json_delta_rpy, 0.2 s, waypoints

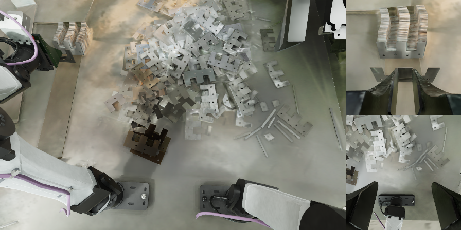R 268 -213 315, 47 0 -89, -1 -100 0, 87. L 418 402 82, 92 -8 -38, -8 -100 1, 22. Camera 51 -7 564, 32 4 -95, 4 -100 -2

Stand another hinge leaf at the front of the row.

{"right": {"position": {"x": -0.1, "y": 0.0, "z": 0.1}}, "left": {"position": {"x": 1.9, "y": 4.0, "z": 4.0}, "rotation": {"roll": 1.1, "pitch": -0.8, "yaw": 0.5}, "grip": 0.00}}
